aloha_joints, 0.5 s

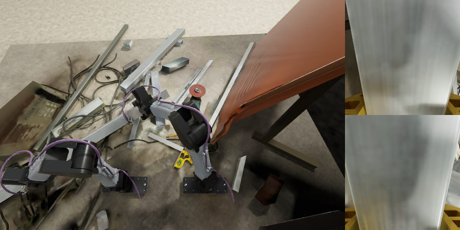R joints 41 112 74 -13 -1 -90, 374 146 83, 45 41 -79, 60 51 62, 51. L joints 92 95 48 -16 30 -46, 71 536 67, 49 41 -76, 57 51 64, 50. Camera -165 -28 907, 52 0 -85, 1 -100 1
[1.611, 1.652, 0.838, -0.279, 0.532, -0.811, 0.54, 0.711, 1.960, 1.286, -0.235, -0.019, -1.568, 0.55]

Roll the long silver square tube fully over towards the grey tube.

[1.493, 1.752, 1.087, -0.625, 0.245, -0.816, 0.14, 0.710, 2.152, 1.720, -0.787, -0.027, -1.548, 0.13]
